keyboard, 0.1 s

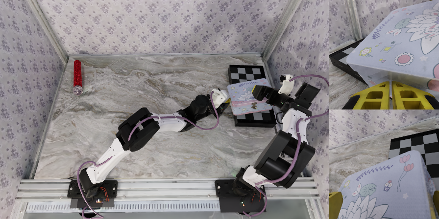R 420 761 543, -29 45 85, 91 39 11, 93. L 277 828 536, 86 11 49, 50 1 -87, 0. Camera 952, -1 86 51, 100 1 0

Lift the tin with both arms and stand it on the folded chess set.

R> d4 f1 w2 x1 L> d4 f2 w2
